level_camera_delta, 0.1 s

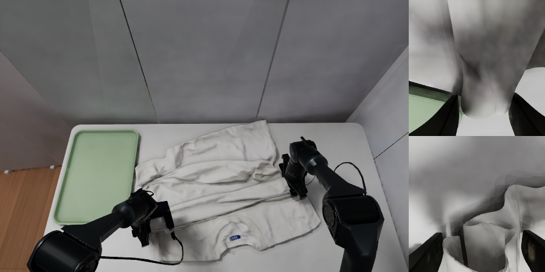R 285 944 308, 6 99 -14, 19 -15 -97, 73. L -232 922 172, -27 96 -5, 32 4 -95, 45. Camera 970, -2 88 47, 100 2 0

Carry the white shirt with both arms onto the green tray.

R500463477500499500494 L499470476500500500494
